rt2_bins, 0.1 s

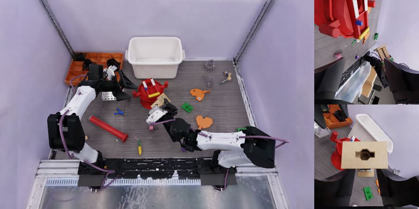R 251 -21 236, 90 44 2, 33 -71 63, 46. L 338 130 208, 33 -82 -47, 11 -47 88, 85. Camera -171 7 968, 49 -1 -87, -1 -100 0

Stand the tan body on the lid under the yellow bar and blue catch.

0 145 133 130 148 143 123 166 128 128 128 128 128 128 0
